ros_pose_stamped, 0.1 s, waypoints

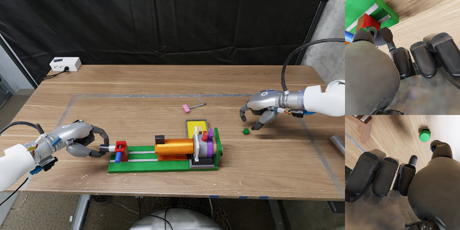R 542 -268 62, 0 0 -100, -89 -46 0, 36, tips -59 -142 228, -56 -187 227, -27 -140 130, -8 -146 121, 9 -152 116. L 414 250 82, 1 -42 -91, 100 4 -1, 24, tips -58 155 217, -59 189 218, -28 152 127, -8 158 118, 9 162 111. Camera 64 4 642, 67 3 -74, 2 -100 -2
right_pose: {position: {x: 0.5424, y: -0.2683, z: 0.0619}, orientation: {x: 0.854, y: -0.520, z: -0.002, w: 0.000}}
right_gripper: {position: 0.0360}
right_thumb: {thumb_x: -0.0589, thumb_y: -0.1423, thumb_z: 0.2283}
right_index: {index_x: -0.0556, index_y: -0.1870, index_z: 0.2273}
right_middle: {middle_x: -0.0274, middle_y: -0.1399, middle_z: 0.1305}
right_ring: {ring_x: -0.0078, ring_y: -0.1463, ring_z: 0.1215}
right_little: {little_x: 0.0087, little_y: -0.1518, little_z: 0.1161}
left_pose: {position: {x: 0.4144, y: 0.2498, z: 0.0824}, orientation: {x: 0.675, y: 0.706, z: -0.150, w: 0.153}}
left_gripper: {position: 0.0241}
left_thumb: {thumb_x: -0.0582, thumb_y: 0.1547, thumb_z: 0.2172}
left_index: {index_x: -0.0595, index_y: 0.1895, index_z: 0.2177}
left_middle: {middle_x: -0.0278, middle_y: 0.1519, middle_z: 0.1268}
left_ring: {ring_x: -0.0085, ring_y: 0.1575, ring_z: 0.1179}
left_little: {little_x: 0.0092, little_y: 0.1622, little_z: 0.1113}

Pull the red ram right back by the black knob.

right_pose: {position: {x: 0.5429, y: -0.2687, z: 0.0617}, orientation: {x: 0.853, y: -0.522, z: -0.002, w: -0.001}}
right_gripper: {position: 0.0386}
right_thumb: {thumb_x: -0.0585, thumb_y: -0.1431, thumb_z: 0.2281}
right_index: {index_x: -0.0552, index_y: -0.1858, index_z: 0.2271}
left_pose: {position: {x: 0.4139, y: 0.2626, z: 0.0834}, orientation: {x: 0.675, y: 0.704, z: -0.152, w: 0.158}}
left_gripper: {position: 0.0150}
left_thumb: {thumb_x: -0.0583, thumb_y: 0.1543, thumb_z: 0.2173}
left_index: {index_x: -0.0595, index_y: 0.1896, index_z: 0.2177}
left_middle: {middle_x: -0.0279, middle_y: 0.1519, middle_z: 0.1267}
left_ring: {ring_x: -0.0085, ring_y: 0.1576, ring_z: 0.1178}
